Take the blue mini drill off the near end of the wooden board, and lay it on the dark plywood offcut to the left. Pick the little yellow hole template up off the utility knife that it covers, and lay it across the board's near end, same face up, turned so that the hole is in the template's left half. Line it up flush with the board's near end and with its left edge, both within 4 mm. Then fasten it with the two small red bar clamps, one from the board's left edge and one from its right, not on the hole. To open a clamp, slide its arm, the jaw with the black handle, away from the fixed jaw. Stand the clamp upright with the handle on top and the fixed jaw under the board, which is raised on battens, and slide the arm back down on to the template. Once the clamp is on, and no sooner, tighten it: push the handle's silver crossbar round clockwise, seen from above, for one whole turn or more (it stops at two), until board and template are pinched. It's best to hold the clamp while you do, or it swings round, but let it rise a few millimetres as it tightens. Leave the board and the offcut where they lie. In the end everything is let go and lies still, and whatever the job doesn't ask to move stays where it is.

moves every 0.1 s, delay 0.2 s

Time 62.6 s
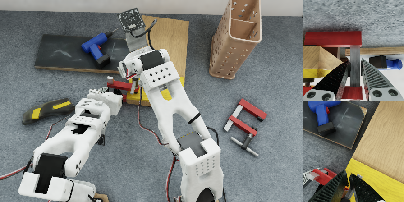C565 R502613323482585549591496541000 L483630317514566574402500518012

R516502490499504500500
R514502488499503500500 L499499500
R509502486
R506503484498500499500
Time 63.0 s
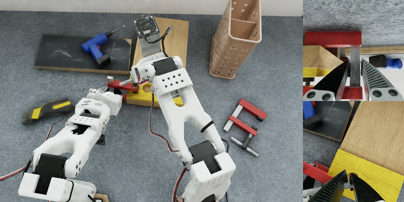C565 R508614320485585550593495536000 L483630317514566574402500518012

R501503484498498499500
R496503484499496500500
R491503485499494500500
R487503486498493500500 L500499500
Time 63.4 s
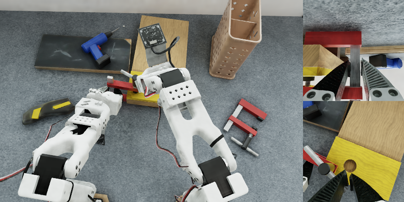C565 R510613315485585550593495536000 L483630317514565574402500518012

R484503490498493500500
R483502493499492500500
R482502497499493500500
R483503500498494499500
